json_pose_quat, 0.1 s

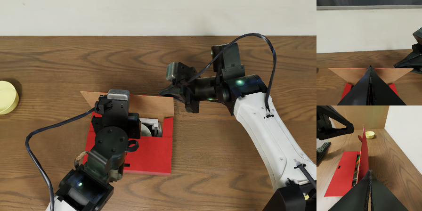R 428 -11 210, 10 88 -46, 99 -11 0, 0. L 387 89 262, 96 -6 -28, -6 -100 0, 0. Camera 151 3 818, 37 0 -93, 1 -100 0
{"right": {"position": [0.428, -0.011, 0.210], "rotation": [0.347, -0.637, -0.568, -0.389], "gripper": 0.000}, "left": {"position": [0.387, 0.089, 0.262], "rotation": [0.021, 0.798, -0.025, 0.601], "gripper": 0.000}}

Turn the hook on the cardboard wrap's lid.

{"right": {"position": [0.428, -0.011, 0.208], "rotation": [0.348, -0.641, -0.565, -0.386]}, "left": {"position": [0.390, 0.089, 0.275], "rotation": [0.021, 0.790, -0.025, 0.612]}}
